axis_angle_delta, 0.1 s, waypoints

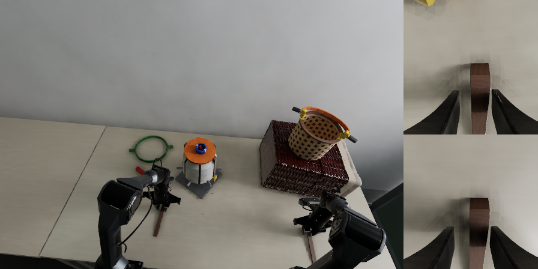R 208 -423 26, -18 1 -98, 1 -100 -1, 32. L 266 207 23, -18 3 -98, -12 -99 -1, 29. Camera -111 36 962, 66 2 -75, 6 -100 3

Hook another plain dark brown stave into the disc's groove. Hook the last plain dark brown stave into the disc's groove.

right position: 0.0 -0.2 -0.2; rotation: -0.30 -0.23 0.92 0.7; gripper: 3.2
left position: 0.0 -0.2 -0.1; rotation: 0.61 0.10 -0.79 0.4; gripper: 2.9
